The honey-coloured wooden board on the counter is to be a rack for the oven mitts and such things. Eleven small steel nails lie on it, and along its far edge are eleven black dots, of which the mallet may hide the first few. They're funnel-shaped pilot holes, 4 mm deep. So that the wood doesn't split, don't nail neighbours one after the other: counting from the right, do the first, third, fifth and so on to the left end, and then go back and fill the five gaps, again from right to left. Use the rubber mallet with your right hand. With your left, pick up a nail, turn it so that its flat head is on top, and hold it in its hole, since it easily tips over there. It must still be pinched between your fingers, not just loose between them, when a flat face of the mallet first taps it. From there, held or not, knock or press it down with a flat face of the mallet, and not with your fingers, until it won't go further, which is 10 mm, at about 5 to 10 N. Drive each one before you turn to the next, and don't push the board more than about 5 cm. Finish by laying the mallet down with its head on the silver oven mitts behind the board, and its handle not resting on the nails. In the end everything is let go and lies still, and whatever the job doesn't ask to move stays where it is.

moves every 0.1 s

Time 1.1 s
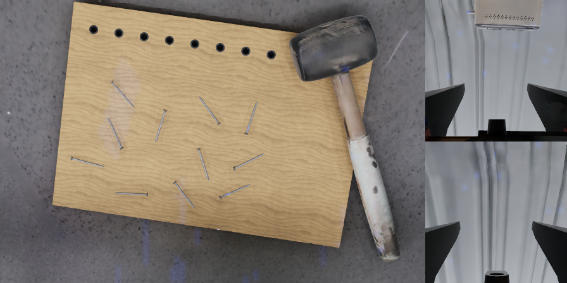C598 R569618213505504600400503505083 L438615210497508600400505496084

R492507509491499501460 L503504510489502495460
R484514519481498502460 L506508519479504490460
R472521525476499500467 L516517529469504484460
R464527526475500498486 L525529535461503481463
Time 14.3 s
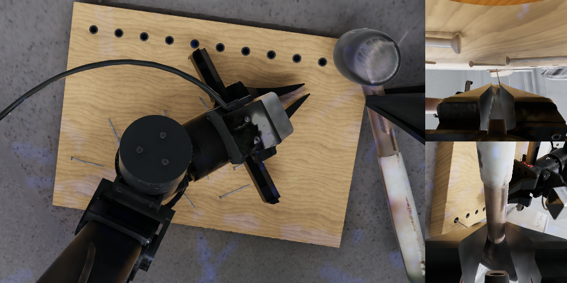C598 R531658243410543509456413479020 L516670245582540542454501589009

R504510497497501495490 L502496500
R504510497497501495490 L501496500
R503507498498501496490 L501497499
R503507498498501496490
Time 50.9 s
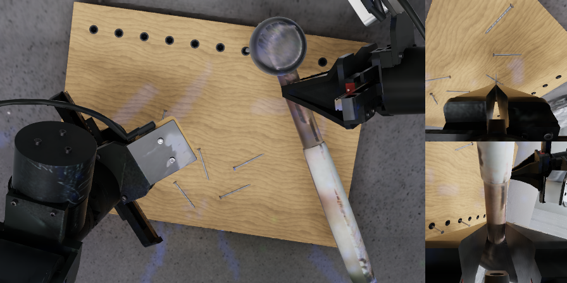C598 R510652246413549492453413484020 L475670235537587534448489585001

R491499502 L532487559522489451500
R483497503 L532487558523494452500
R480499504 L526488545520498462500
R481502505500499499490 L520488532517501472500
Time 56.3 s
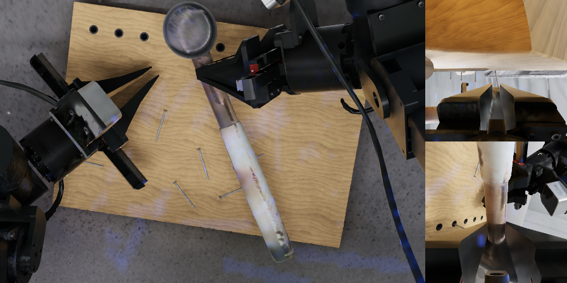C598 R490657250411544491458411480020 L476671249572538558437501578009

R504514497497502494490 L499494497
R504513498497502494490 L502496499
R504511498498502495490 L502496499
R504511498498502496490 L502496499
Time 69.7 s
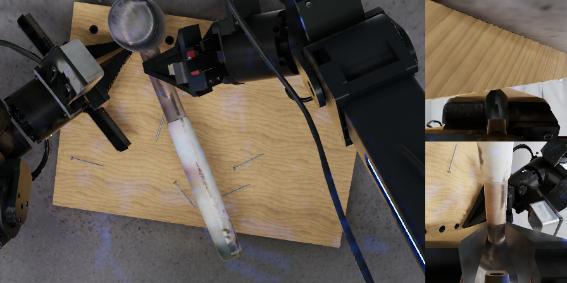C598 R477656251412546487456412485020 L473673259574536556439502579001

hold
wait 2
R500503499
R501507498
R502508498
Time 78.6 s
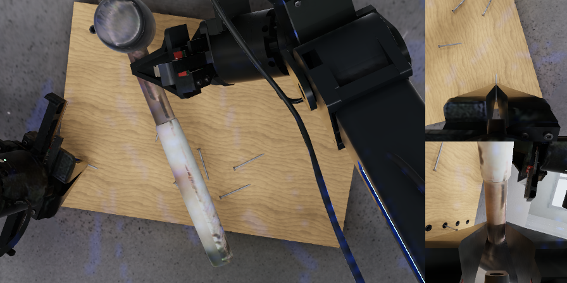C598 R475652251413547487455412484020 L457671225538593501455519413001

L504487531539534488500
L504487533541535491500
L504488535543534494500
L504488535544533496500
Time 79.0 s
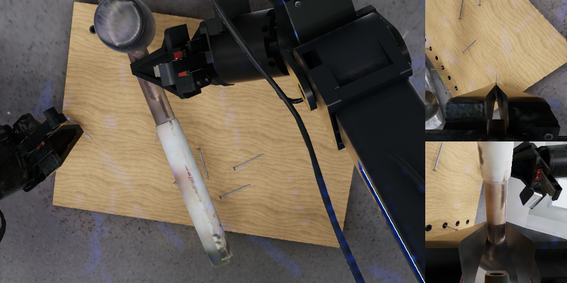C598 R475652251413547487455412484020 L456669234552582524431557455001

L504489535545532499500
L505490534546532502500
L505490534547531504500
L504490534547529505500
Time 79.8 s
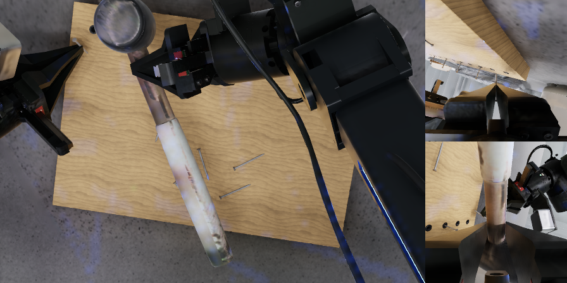C598 R475652251413547487455412484020 L457670256569549554429530564001

L506493517537518509500
L505495512529514507500
L504494506517509503500
L503494501509505501500
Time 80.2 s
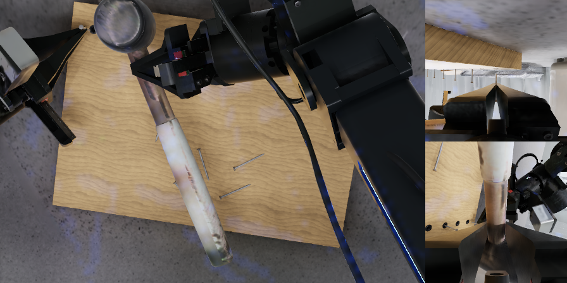C598 R475652251413547487455412484020 L458670261572540557437504577001

L503493500505503499500
L502494500504502499500
L502495500503502499500
L502496499502502499500
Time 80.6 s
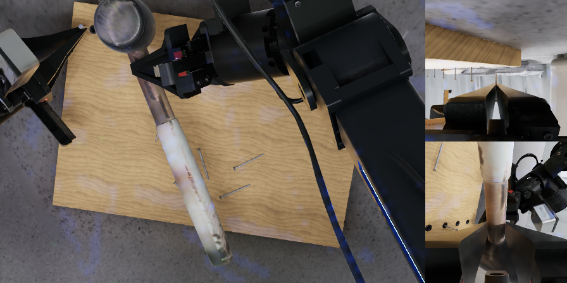C598 R475652251413547487455412484020 L458670261572539557437502578001

L502496499
L501497500
hold
hold
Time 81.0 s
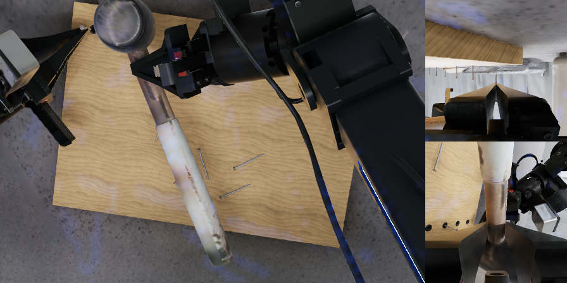C598 R475652251413547487455412484020 L459669261573538557438502578001

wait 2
R495500501 L500502500
R491500502 L500505500
R484501502 L500507500499500500500
R480502503 L499509499
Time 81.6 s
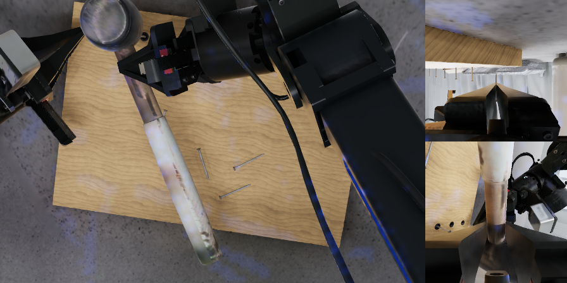C598 R471652251412546486456411484020 L458670261573537557438501579001

R486502503 L500507499
R490504504 L500507499
R489505505 L500506499
R490506506 L500505499
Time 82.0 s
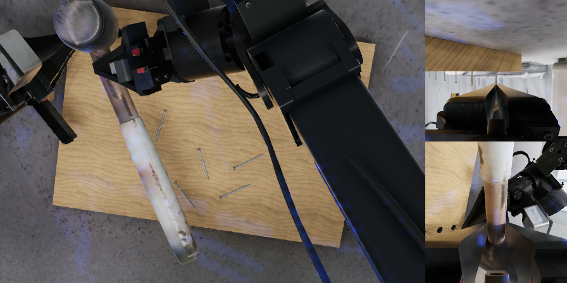C598 R466653251412545484457411484020 L458671261573538557438502579001

R493504505 L500504499
R494505504 L500504499
R495506504 L500504499
R495508505 L500504499
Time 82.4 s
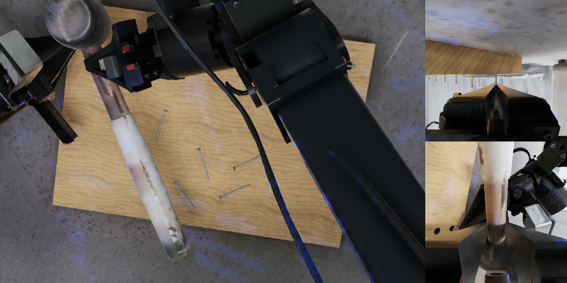C598 R463654252412545485457411485020 L458672261573538557438502579001

R497506505 L500504500
R499506504 L500503499
R500506504 L501503499
R500506504 L501502499
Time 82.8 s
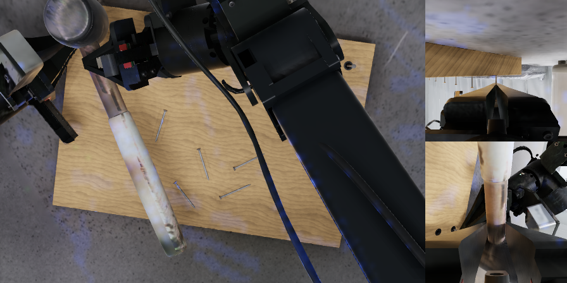C598 R463656252412545485457411484020 L458673261573538557438502579001

R501504503 L500502499
R501503503 L500502499
R501503503 L500502499
R500502503
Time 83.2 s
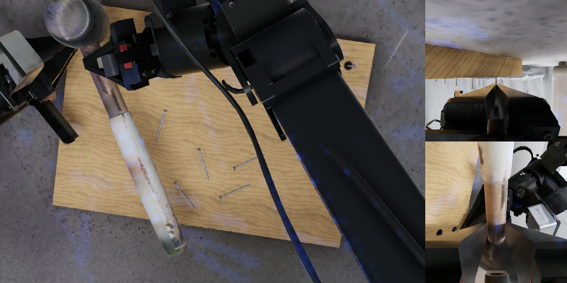C598 R463656252412546485457411484020 L458673261573538557438502579001

R501502503
R501502502
R500501502
hold
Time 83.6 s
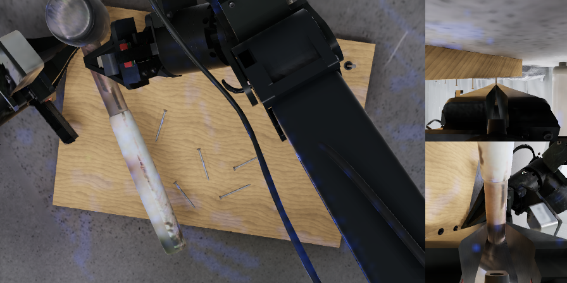C598 R463657252412546486456412484020 L458673261573538557438502579001

hold
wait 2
R501504500
R502508499
R503509498
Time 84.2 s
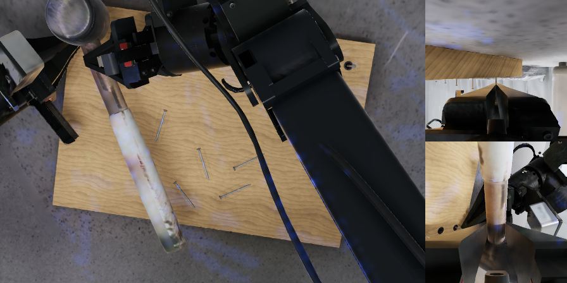C598 R463657253412545486457411484020 L458673261573538557438502579001

R503510498
R503510498
R503510499499501497490
R503511499499501497490
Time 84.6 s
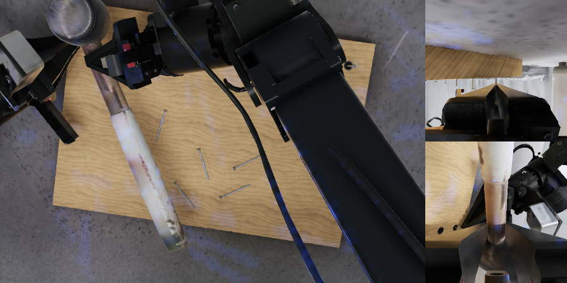C598 R463657253411544486458411483020 L458673261573538557438502579001

R503511499499501497490
R503512499499501497490 L500500500500500501514
R503513499499501497490 L500500500500500501509
R503513499499501497490 L498499499500500500505
R503514498498501497490 L496498499
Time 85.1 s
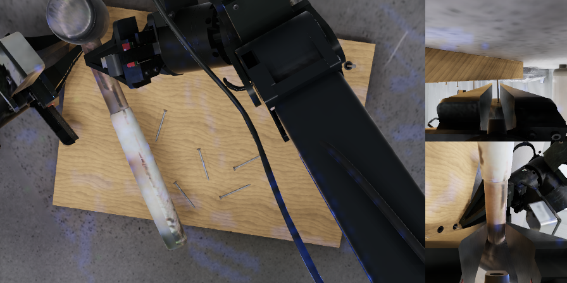C598 R463657253411544487458411482020 L458674260573539556438503578009

R503515498498501497490 L492495495
R503515497498501496490 L488492491
R503516497497501496490 L486489488
R503516497497501496490 L484489486
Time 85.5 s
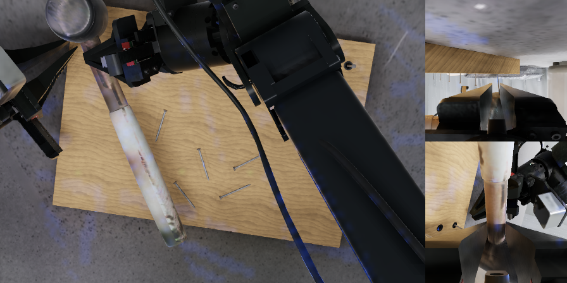C598 R463657253411544487459411481020 L453672256573539557438503578009

R504516497496501496490 L485490487
R504516496496501496490 L487491488
R504516495496501496490 L494494493
R504515495496501496490 L500496497
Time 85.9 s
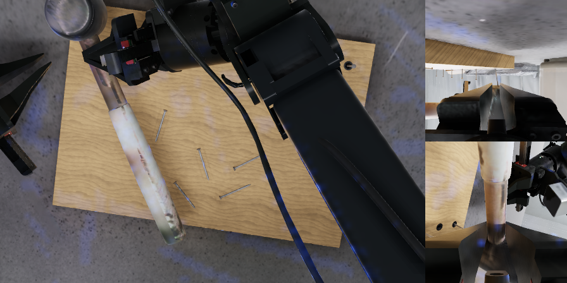C598 R462657254411544488459411480020 L448670253572539557437503578009

R504516495496501496490 L502497499
R504514496496501496490 L502496499
R504512497497501496490 L502496500
R503509497497501496490 L501497500
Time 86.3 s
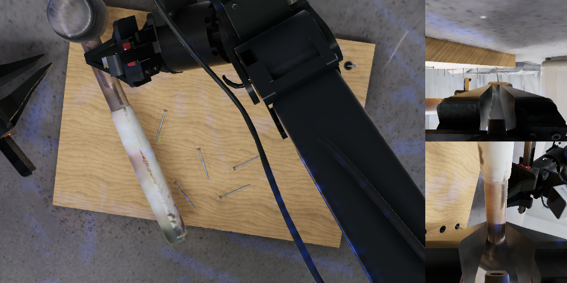C598 R463659253411544487459411480020 L448669253573538557438502578009

R503508498498501497490
R502507499499501498490
R501504501
R501503501
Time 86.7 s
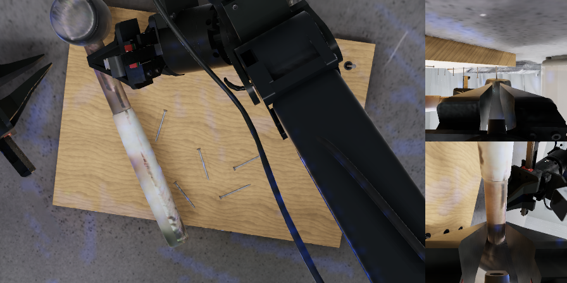C598 R463660252412545486458411481020 L448669253573538556438502579009

R501503501
R501492501 L501498498489497496500
R501481502 L502496495478493491500
R501477501 L508496490464487487500
R499473501 L513499485455483485500
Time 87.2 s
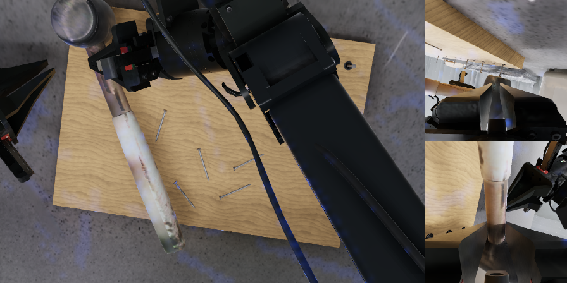C598 R464659252415550487452414484020 L451666250574545551434532567009

R512471498502498502490 L520500480451479485500
R525469497503498501490 L522502478449477486500
R544470496505497502490 L525502478450474488500
R552468496507495504490 L527503477450472490500
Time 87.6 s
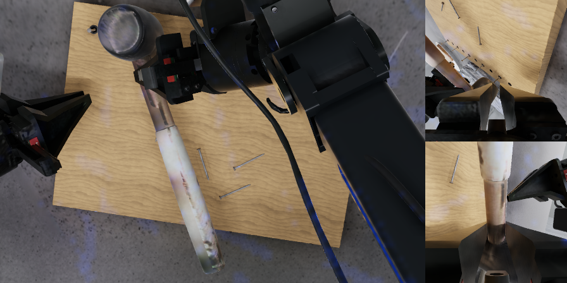C598 R478658248420559486442419489020 L461665241571559538432572515009

R556470495506495506490 L529504477452469492500
R555472494506494508490 L529504477453467495500
R551471493507494512490 L529504477454464497500
R553473493506495513490 L530505476456462499500
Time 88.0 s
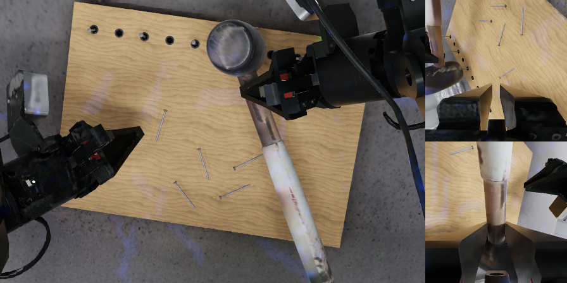C598 R504658244423561483440421489020 L475664231564573526445566449009

R551472495507496515490 L530507476458459502500
R552475496507497515490 L530507476460457505500
R548474497508498517490 L529508477463454507500
R546477498508500517490 L528509478466452508500
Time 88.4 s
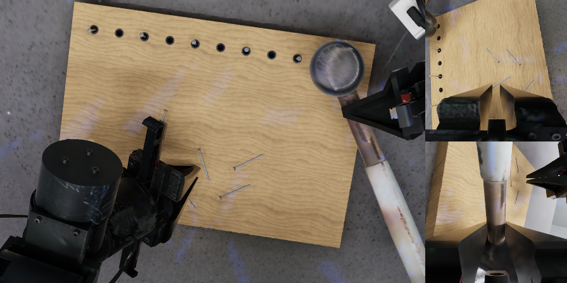C598 R528657239420557480444418488020 L490666222551585515481527406009

R533478502508501517490 L524511481471451510500
R522478506509502515490 L520513484475451511500
R506477510509502513490 L510515489482460510500
R495478512509503511490 L503515493487469509500
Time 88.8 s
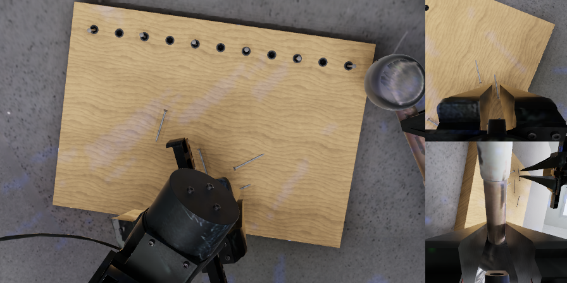C598 R540657237417552479449415488020 L500669216536592511529500404009

R491479514508503510490 L497511498494482507500
R491479515508504510490 L495506500498491505500
R491479515508504509490 L494504501500496503500
R491479515507505509490 L494503501500497503500
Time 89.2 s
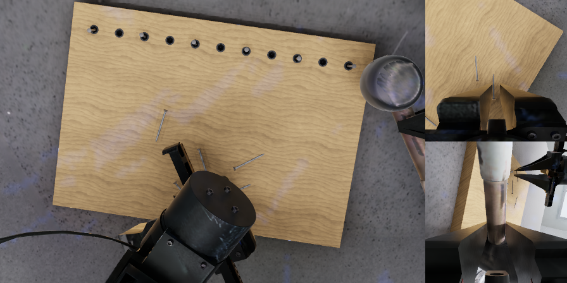C598 R539656237417551479451414486020 L500670216533594511539497408009

R492481514507504508490 L495503501500498503500
R494486511505504507490 L495503502500498503500
R495491506503503505490 L496502501
R497495504501502503490 L498502500
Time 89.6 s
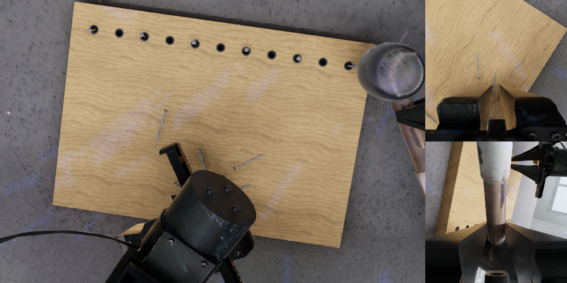C598 R537653240413547484455412483020 L499671216531594512540498409009

R499497502
R499498501
hold
hold
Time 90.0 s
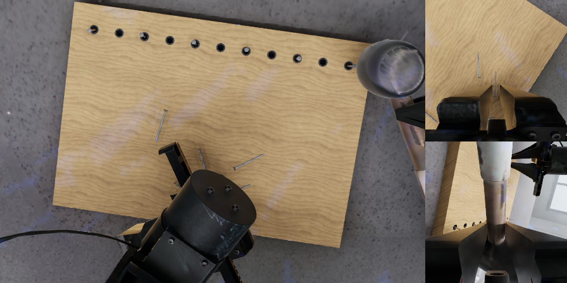C598 R537652240413546485456412483020 L499671216530595512541498409009

L500503500
L500506500
L501504500
L501504501
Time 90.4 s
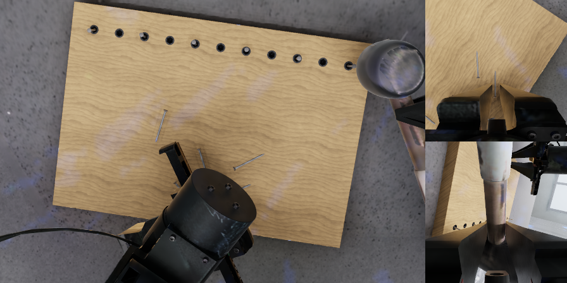C598 R537652240413546485456412483020 L499673216530595511541498409009

L501505501
L501506500
L500505500
L501503501501501499491
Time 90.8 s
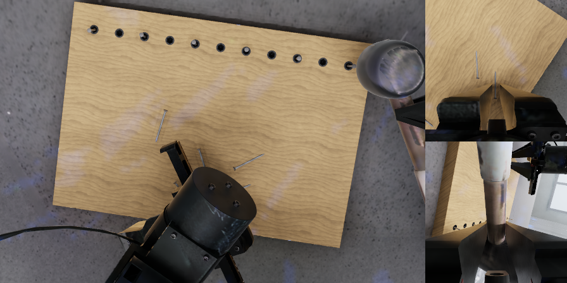C598 R537652240413546485456412483020 L499674216530595512541499409005

L500503500500501499491
L501503498
L501503497
L501503497
L501503497
L501503497
L501503497
L501503497
L501503497
L501503497
L501503497
L501503497
L501498497
L501494497
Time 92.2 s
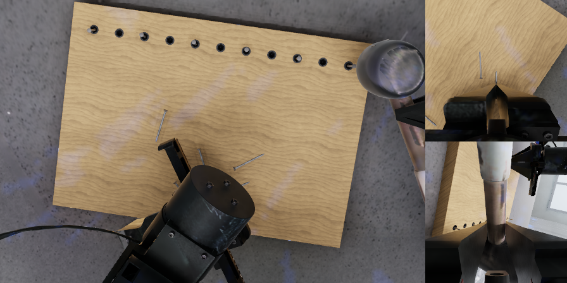C598 R537652240413546485456412483020 L498674217529595512541499409001

L502492499505511498500
L504489502512522497500
L509489510521535496500
L513487517527543495500
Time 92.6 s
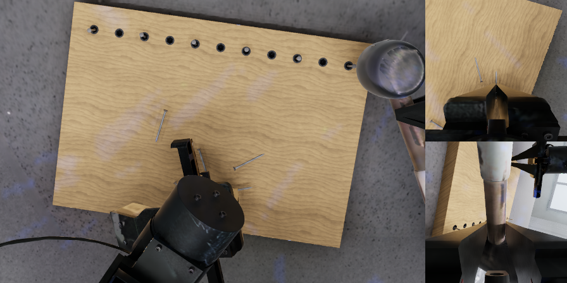C598 R537652240413546485456412483020 L499672217536592517513513402001

L516487522531546496500
L517488524534546497500
L518489525536545499500
L518491525538544501500
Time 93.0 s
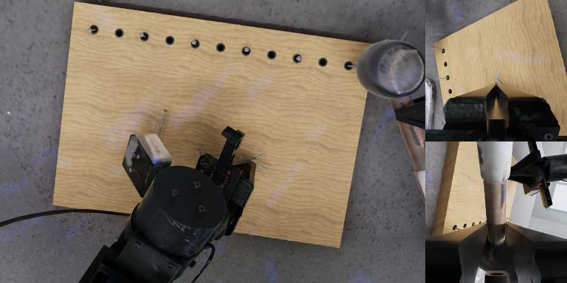C598 R537652240413546485456412483020 L504669225550582528462549422001

L519491526540542503500
L519491527542541504500
L519490527544539506500
L520490527545538506500
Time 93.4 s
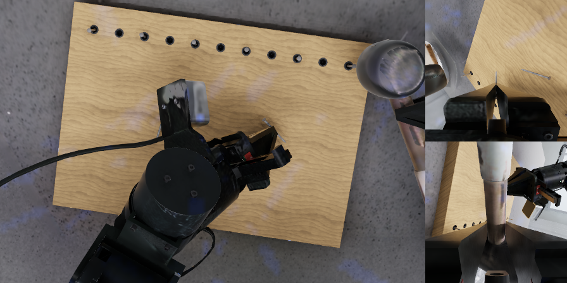C598 R537652240413546485456412483020 L509668234560570537432570479001

L520490527547535508500
L519491527548534508500
L519491526549532510500
L518491524550530510500
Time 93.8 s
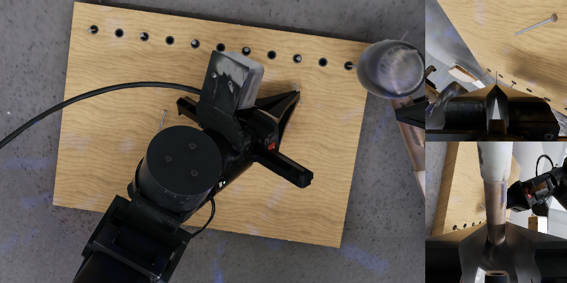C598 R537652240413546485456412483020 L515669244569556546428553544001

L517492521550527511500
L516493519549524511500
R503501503500499499490 L513494514539518509500
R505502505 L510495509530514507500
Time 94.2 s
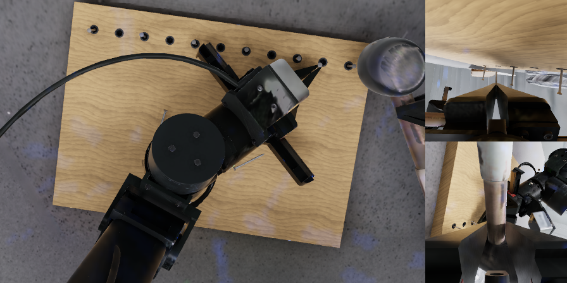C598 R537651241412546485456412483020 L519669251575542552439511579001

R505504503 L507495504518509503500
R503506499 L504495501509505500500
R501505499 L503495500504503499500
R501504499 L502496500503502499500
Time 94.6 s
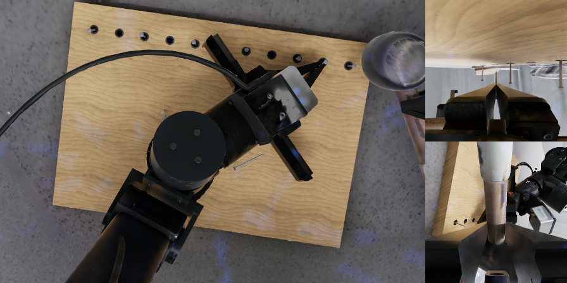C598 R538651242412546485457412483020 L520669252576539552443502582001

R501504498 L502496499502502499500
R501505498 L502496499
R501504498 L501497499
R501503499 L501498500
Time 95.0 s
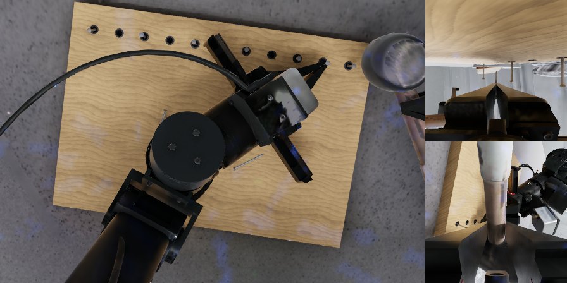C598 R538652242413546484456412483020 L521668252577538551444501583001

hold
hold
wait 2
R495500501 L500503500500500501500
R490500502 L500506500499500503500
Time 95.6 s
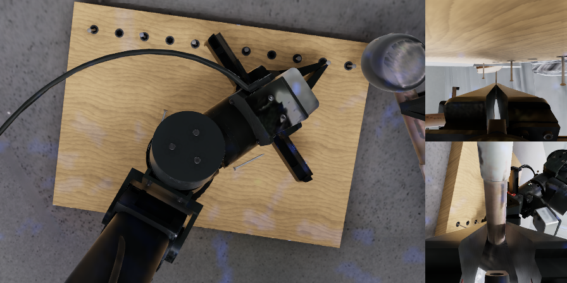C598 R537653242413547484456412483020 L521668252577538551444501583001

R484500504 L500508500498500503500
R479499505 L500509500498500503500
R485497505 L500507500
R487497506 L500506499
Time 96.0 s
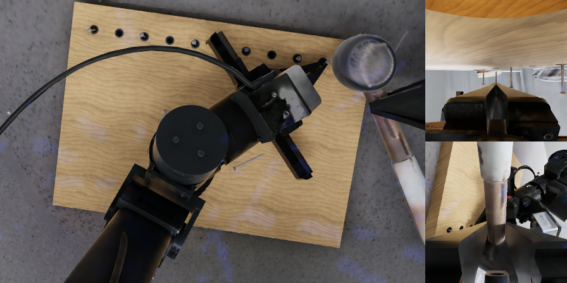C598 R531654242414548482455413483020 L521671252577540550445501584001

R489498506 L500505499
R488498506 L500505500
R490496505 L500503501
R491497505 L500503500
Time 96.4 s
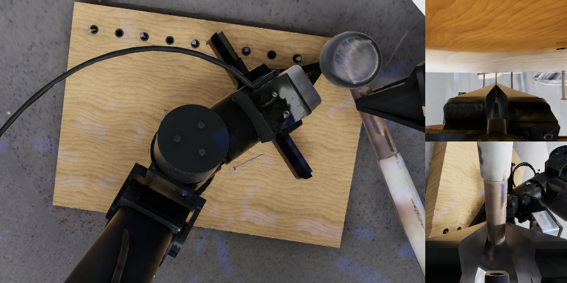C598 R528655242414549482454413484020 L521672252577540550445501584001

R492498505 L500503500
R493500506 L500503500
R495499505 L499503500
R496500504 L499502500
